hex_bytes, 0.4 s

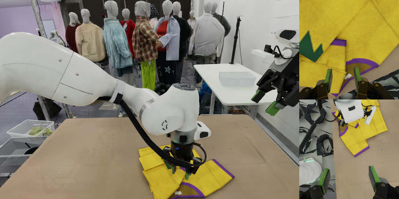R 314 242 433, -48 88 3, 8 1 100, 70. L 86 514 444, -1 100 0, 85 1 -53, 42. Camera 567, -2 42 91, 100 6 0

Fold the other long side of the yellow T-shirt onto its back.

8008008008008008002657DE7F788E8008008007C8
